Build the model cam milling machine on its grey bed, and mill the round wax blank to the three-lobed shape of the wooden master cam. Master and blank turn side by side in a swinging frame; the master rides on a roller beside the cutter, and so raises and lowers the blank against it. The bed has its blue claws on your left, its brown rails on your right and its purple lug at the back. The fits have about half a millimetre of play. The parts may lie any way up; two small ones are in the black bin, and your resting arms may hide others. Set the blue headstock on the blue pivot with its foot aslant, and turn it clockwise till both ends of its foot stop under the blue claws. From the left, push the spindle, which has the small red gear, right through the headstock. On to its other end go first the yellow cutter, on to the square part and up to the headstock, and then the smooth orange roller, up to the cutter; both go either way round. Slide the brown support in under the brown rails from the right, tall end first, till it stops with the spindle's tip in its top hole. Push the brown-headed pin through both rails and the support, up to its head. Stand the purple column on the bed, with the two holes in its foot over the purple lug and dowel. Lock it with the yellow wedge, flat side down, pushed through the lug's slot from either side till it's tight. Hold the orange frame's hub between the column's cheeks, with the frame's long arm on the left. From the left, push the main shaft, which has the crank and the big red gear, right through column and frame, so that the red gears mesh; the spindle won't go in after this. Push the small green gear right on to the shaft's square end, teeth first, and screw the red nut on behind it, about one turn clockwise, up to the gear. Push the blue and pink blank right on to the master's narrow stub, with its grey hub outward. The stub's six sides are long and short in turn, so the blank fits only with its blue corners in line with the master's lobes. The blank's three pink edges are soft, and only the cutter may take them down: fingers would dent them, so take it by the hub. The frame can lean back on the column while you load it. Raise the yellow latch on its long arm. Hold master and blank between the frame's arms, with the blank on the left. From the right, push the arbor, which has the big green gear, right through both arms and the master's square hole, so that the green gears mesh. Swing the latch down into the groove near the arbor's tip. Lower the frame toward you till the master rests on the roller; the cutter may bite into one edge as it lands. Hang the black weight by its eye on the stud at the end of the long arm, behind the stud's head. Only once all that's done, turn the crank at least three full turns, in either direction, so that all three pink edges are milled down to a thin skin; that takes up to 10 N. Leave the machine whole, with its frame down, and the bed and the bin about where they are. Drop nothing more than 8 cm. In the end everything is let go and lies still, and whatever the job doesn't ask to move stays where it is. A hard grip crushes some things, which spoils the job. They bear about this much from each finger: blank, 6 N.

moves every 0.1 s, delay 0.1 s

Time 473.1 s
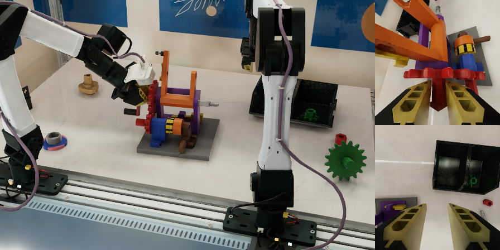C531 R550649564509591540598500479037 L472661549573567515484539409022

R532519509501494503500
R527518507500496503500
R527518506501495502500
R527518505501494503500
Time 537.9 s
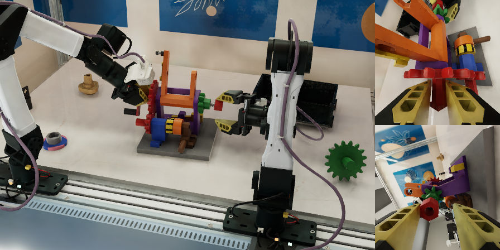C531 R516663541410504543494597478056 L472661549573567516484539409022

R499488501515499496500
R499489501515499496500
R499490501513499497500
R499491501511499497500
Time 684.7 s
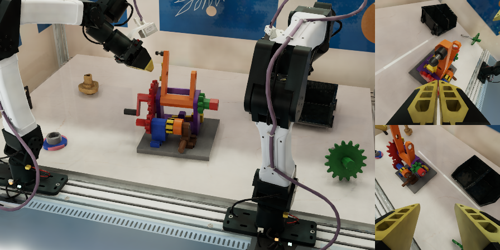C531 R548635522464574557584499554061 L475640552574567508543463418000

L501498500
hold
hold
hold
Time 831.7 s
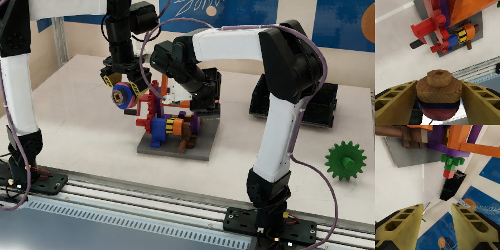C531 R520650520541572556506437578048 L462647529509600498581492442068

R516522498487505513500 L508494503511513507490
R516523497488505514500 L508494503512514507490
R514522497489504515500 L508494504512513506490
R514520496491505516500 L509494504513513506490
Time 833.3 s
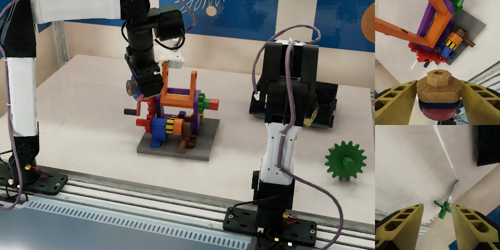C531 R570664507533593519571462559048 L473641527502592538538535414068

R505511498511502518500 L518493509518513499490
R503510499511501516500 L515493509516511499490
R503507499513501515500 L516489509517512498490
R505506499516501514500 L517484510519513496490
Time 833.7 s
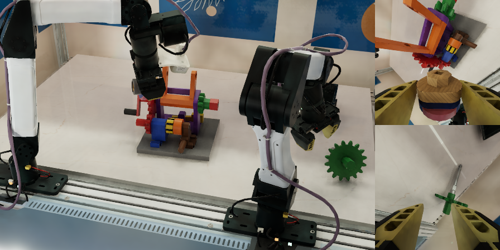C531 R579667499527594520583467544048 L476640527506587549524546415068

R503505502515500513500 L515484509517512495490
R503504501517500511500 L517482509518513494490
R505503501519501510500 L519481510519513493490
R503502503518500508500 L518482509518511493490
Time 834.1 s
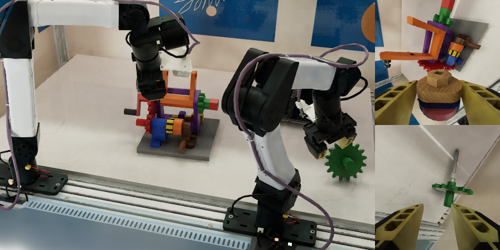C531 R586669490525594524591469526048 L479639528512581557511556418068

R506499504520499505500 L521483509519512493490
R508497506521498503500 L522482510519512492490
R507497507519498502500 L520482510517511492490
R507497517517495500500 L522479511518512490490
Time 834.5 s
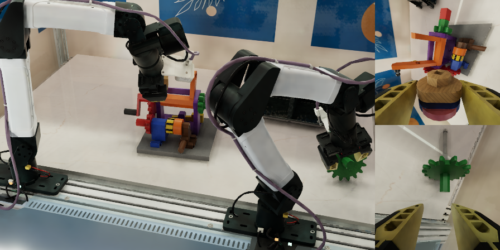C531 R591670482528592528594468512048 L482640529519575563501564423068

R509498524516492498500 L524478511520513489490
R506498525514491499500 L521479509517510489490
R501498526512491500500 L521481511516509489490
R497498527511489501500 L521482513515507489490
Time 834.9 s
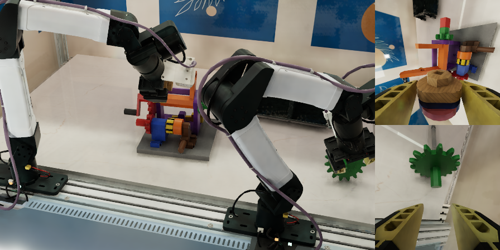C531 R596670481533589532593463506048 L486640530529567569490573433068

R494499526510490503500 L518483513514506489490
R493499526510490503500 L518483511512505489490
R493499525510490503500 L516482510510503489490
R493500522509491503500 L515482510509502489490
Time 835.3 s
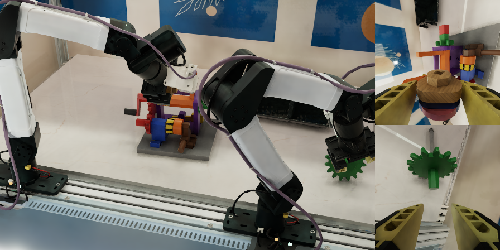C531 R596670483533588535592462507048 L489642531535562570483578439068

R493500519508492503500 L513484510509502489490
R493499514506494503500 L512487510508501489490
R495498510504496502500 L510485510507500489490
R497499505503498502500 L509480509506499488490
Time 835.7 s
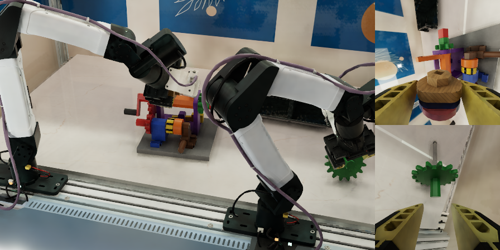C531 R595670487529586541593464510048 L490644532538560570480580443068

R498499502 L508479508505498488490
L507480507504498489490
L505481507504497489490
R501500498 L505481507504497489490
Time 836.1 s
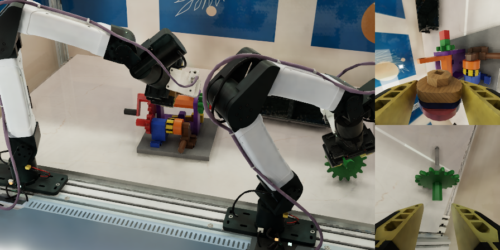C531 R594670488528586544593465511048 L491643532539559571481580444068

L505483506504497490490
L505486505503498492490
L505491503502498494490
L503496502501499497490
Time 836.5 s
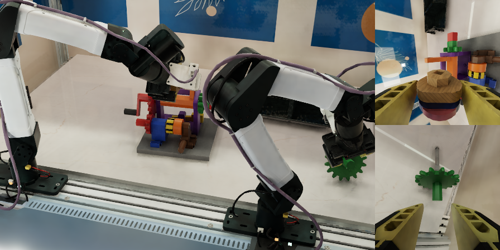C531 R594670488528586544593465511048 L492639534542554573488583446068

L501499501
hold
hold
hold
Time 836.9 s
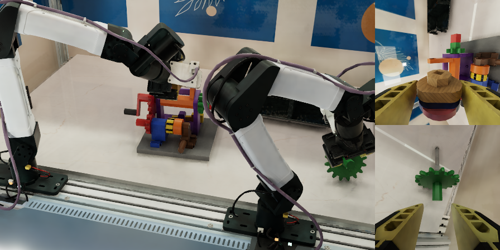C531 R594670488528586544593465511048 L493639534542552574490584446068

hold
R500502502499500500505
R500505505499500500505
R502508505
R505511505498502499500
R507513504498503499500
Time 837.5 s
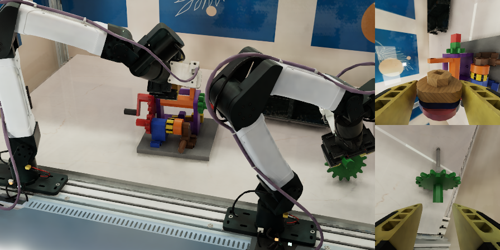C531 R594671489526586544593465512053 L493639534542552574490584446068

R507515504498503499500
R508514504498503498500
R507513504498502498500
R506510503499502498500
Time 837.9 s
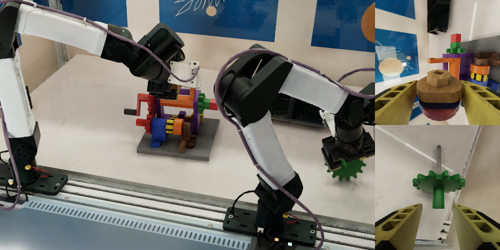C531 R595675491526587543593466513053 L493639534542552574490584446068

R507509503499502498500
R506509503
R505509502
R505509502500502499500
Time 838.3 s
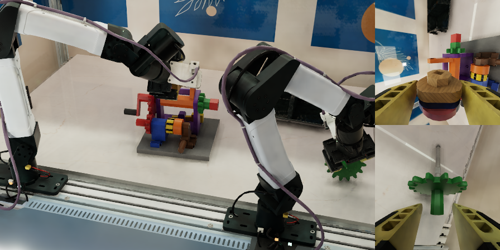C531 R596677492526586543593465513053 L493639534542552574490584446068

R505509502500501499500
R504508502
R503506501
R502504501
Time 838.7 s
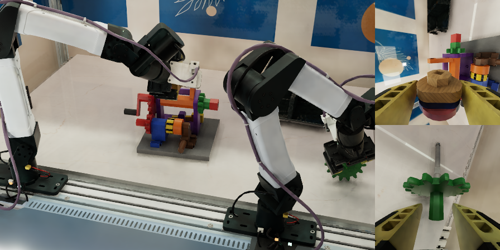C531 R597679493526586543593465513053 L493639534542552574490584446068

R501503500
R500504500
R500504499
R500503499
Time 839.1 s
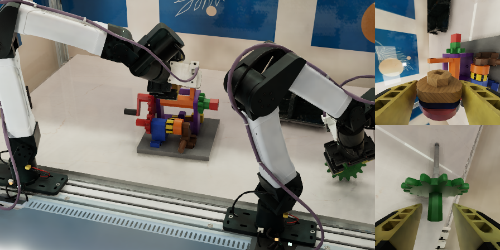C531 R598679493527586543593465513053 L493639534542552574490584446068

R500502500
hold
hold
hold
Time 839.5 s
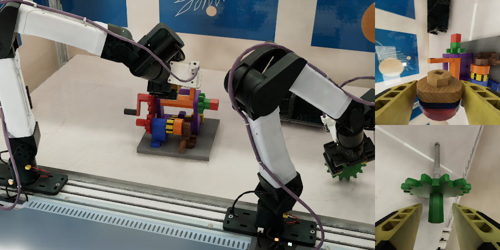C531 R597679493527586543593465512053 L493639534542552574490584446068

hold
R500498499500500500460
R501495499500500501460
R501496499500500501466
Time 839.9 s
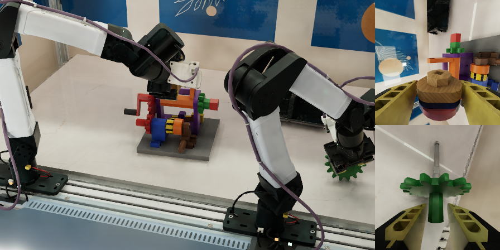C531 R598679493527586543593464512028 L492639534542553574490584446068

R501495499500500501479
R500487499500500501479
R500478499500500501479
R500471500
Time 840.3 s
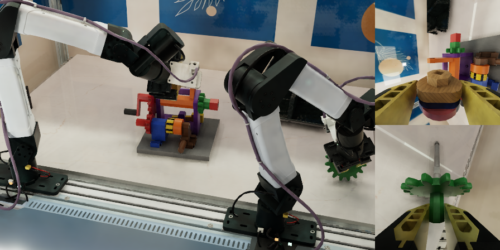C531 R597679492526587542593466512022 L492639534542553574490584446068

R501466502501499499490
R502471502502499497490
R501477502503499497490
R500483501502499498490
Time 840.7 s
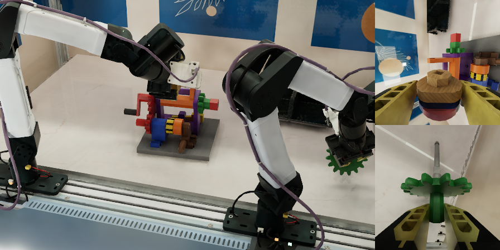C531 R597675492525588541594467513022 L492639534542553574490584446068

R501484502502499498490
R503483503503499497490
R504483503503499496490
R504484504503499496490
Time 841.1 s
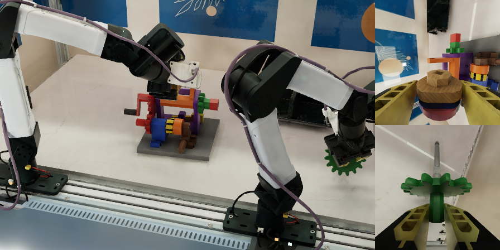C531 R597673492525588541594467513022 L492639534542553574490584446068

R503489503502499497490
R501495502
hold
hold
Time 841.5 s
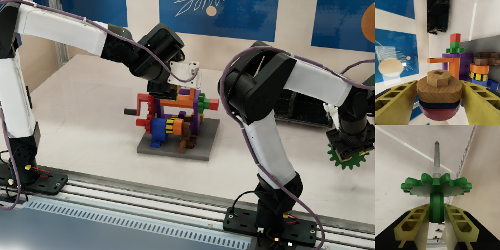C531 R598671492527586542593465512022 L492639534542553574490584446068

hold
hold
R502506508503496499490 L502500500499500501490
R503511515504494498490 L504501501497500502490
R504511526508490496490 L505503502496499503490
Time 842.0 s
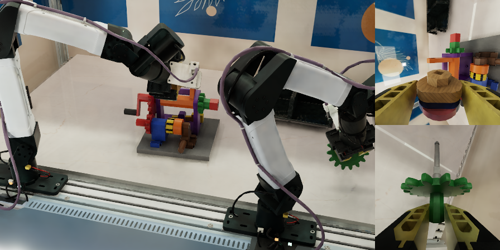C531 R598670493528586544592463513022 L492639534542554573489583445068

R503512534510487495490 L508504503496499502490
R501509540512484493490 L509504502496499502490
R502504544514483491490 L509506502495500502490
R501500546515482489490 L508504502495500502490
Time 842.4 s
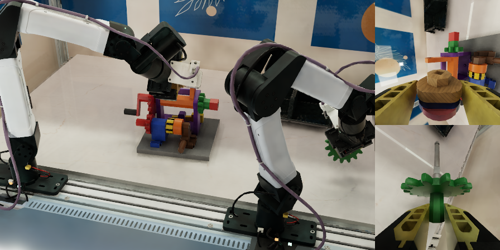C531 R599671502526581553588458521022 L492640535540557572488581442068

R499498546516482489490 L508502502496500501490
R495497544516482489490 L509502502496500501490
R493495543517482489490 L509502502495501502490
R490494541517482489490 L509502503495501502490
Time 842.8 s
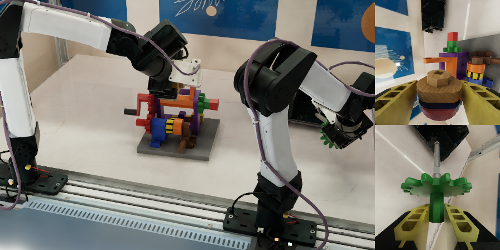C531 R598670515523570568579446529022 L493640535539560569488578439068

R488493540517481489490 L508503503495501502490
R485491538517481488490 L508504502495500502490
R482490537517481488490 L508504502494500502490
R479490534517481488490 L509504502494500502490
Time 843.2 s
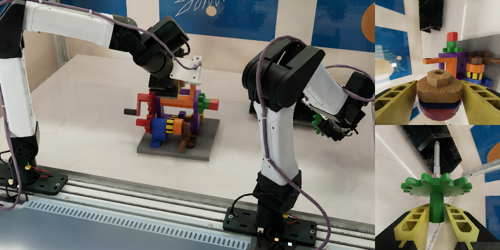C531 R594666527516555582566432533022 L493641536539564566487575435068

R477489532517481488490 L508503503494501502490
R475489529516481488490 L507504503493501502490
R473488527517481488490 L507505502493501503490
R470487524517481488490 L507505502493500503490
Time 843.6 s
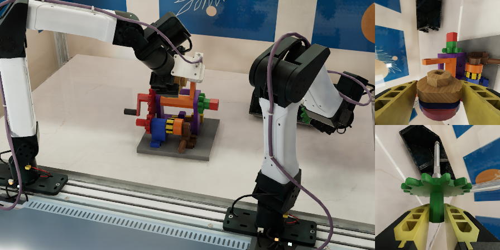C531 R588663536506544590554423534022 L493641537538568563487571431068

R469488522517481489490 L507505501493500503490
R466487519517481488490 L506503500493501502490
R465487516517481488490 L505501500494501501490
R463488512517481488490 L506503500494501502490
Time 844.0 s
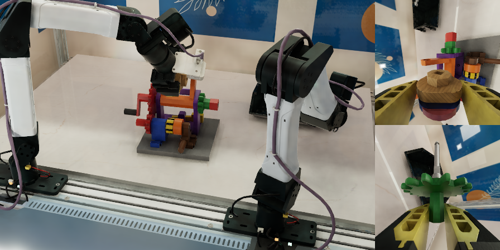C531 R579659543493530595539413531022 L493641538537572559486567427068

R463488510517481489490 L507505500493500502490
R462489507516482489490 L507505500493500503490
R460489504516482489490 L506506500493500503490
R459490501517482488490 L505506500493500503490
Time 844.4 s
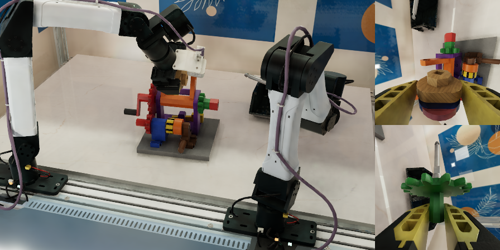C531 R569654547478518596525406523022 L494640538536575555486563423068

R459491498517482489490 L504505500494500502490
R459493495516483489490 L504505500494500502490
R459492493516484489490 L505505500494501502490
R469495493512488492490 L506504500495501502490
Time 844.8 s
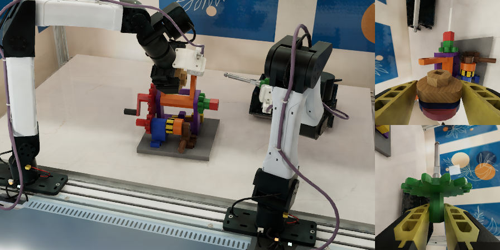C531 R557650548461506592512401512022 L493641538535578552487559420068

R474496493511490493490 L507504502496501501490
R478497493510492494490 L507504503498502501490
R478498493509492494490 L508504504
R482501493506494496490 L508504503
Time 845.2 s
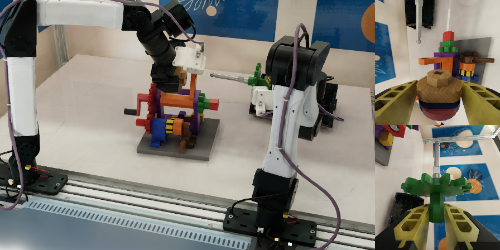C531 R548646547450498587502400499022 L493641539534580550487557419068

R486502495504496497490 L508503503
R488504496503498499490 L508502503500503500490
R489504497502499499490 L508501504
R490503498502500499490 L509500504501503499490
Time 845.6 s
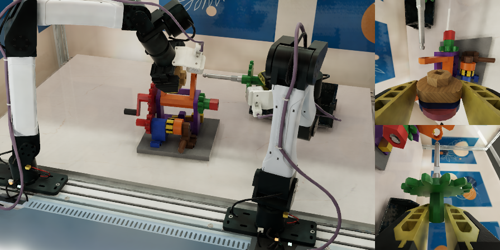C531 R545644546446496584499400495022 L493641540534580549487556418068

R491504498501500500490 L509500503501504499490
R492502499502501500490 L509499503501504499490
R495502499 L509499503501504498490
R498503499 L509499503501503498490
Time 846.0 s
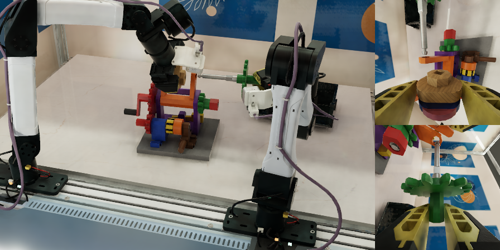C531 R541643546443495582498400493022 L492641540534580549487556418068

R500504499 L510499502501503498490
R501504499500503501490 L509499502501503498490
R501504499500503501490 L509499502501503498490
R501505499500503501490 L509499502502503499490
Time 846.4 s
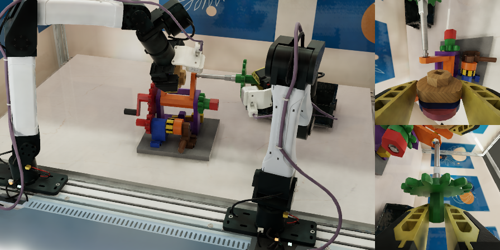C531 R541643546443495582498400492022 L493641541535580549487556418068

R501505499500503501490 L508499501501503499490
R502505500499503501490 L506500501
R503504501499503501490 L505501500
R503503501 L504501500
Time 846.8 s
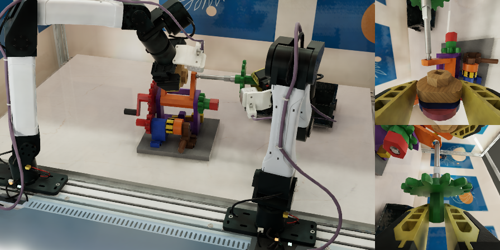C531 R541643546444494583497400491022 L494640541537579549486557419068

R502503501 L503501501
R501502501 L502501500
L501498500
L501497500
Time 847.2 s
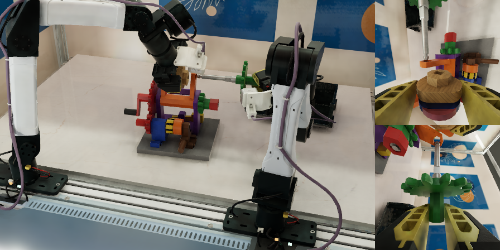C531 R541644546445494583498400492022 L494642541536579549485557419068

L501497500
L500498500
hold
hold
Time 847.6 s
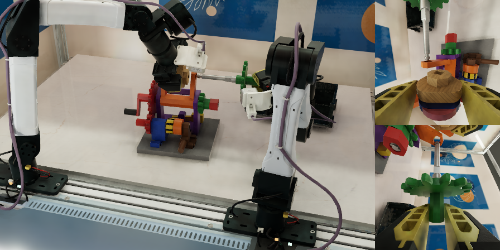C531 R541644546445494583498400492022 L495641541537579549486557419068

hold
L501500501
L501501503
L501501503
L501502503
L501502503
L502502503
L502502503
L502502504
L501502504
L501502503
L501502503
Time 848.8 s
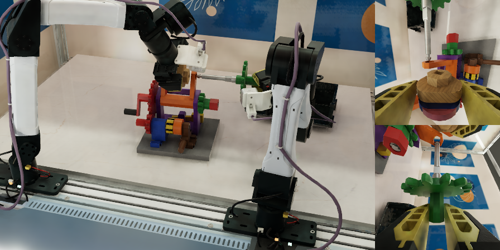C531 R541644546445494583498400492022 L495641542537579549486557419068

L501502503
L501503503
L501503503
L501502502
L501502502
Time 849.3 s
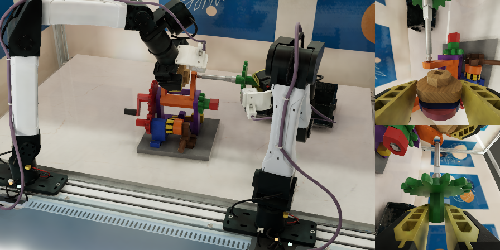C531 R541644546445494583498400492022 L495641543537579549486557419068

L501502502
L500501502
L501501503
L501501504
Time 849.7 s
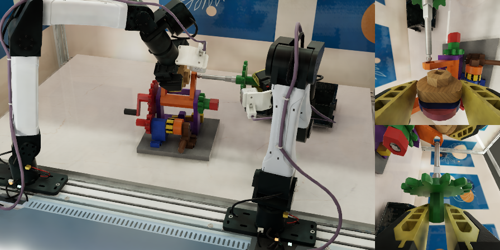C531 R541644546445494583498400492022 L495642543537579549486557419068

L502502506
L502503508
L502503507
L502503507
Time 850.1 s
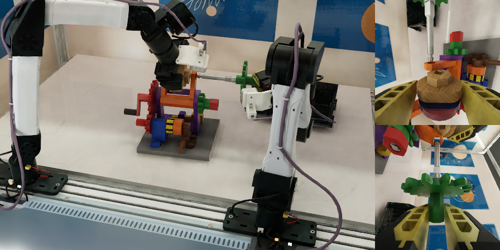C531 R541644546445494583498400492022 L495642545536579549486557419068

L503502507
L503502506
L503502507
L502503507
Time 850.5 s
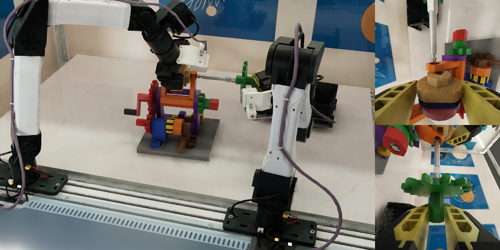C531 R541644546445494583498400492022 L496643547536579549486557419068

L502502506
L502502505
L502502504
L502502504
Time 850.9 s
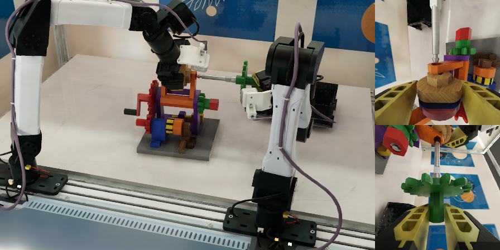C531 R541644546445495583498400492022 L496644549536579549486557419068

L502502505
L502501503
L502500502
hold
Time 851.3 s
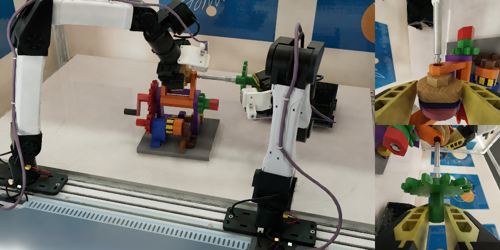C531 R541644546445495583498400492022 L496645551536579549486557419068

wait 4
L500501501500500501490
hold
hold
hold
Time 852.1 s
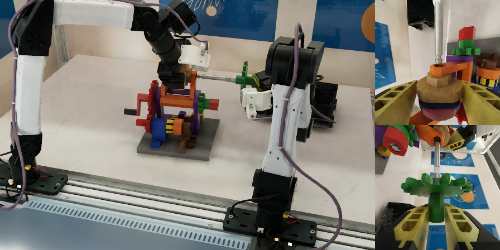C531 R541644546445495583498400492022 L497645551536579549486557419068

hold
hold
hold
L500500498
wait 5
L500500498
hold
hold
hold
hold
R498500500500499500490
R497500500
R495500501
R493500502
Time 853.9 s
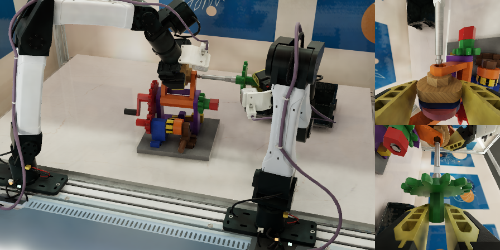C531 R541644546445495583498400492022 L497645551536579549485557419068

R492500502
R494500502
R497500502
R498500502
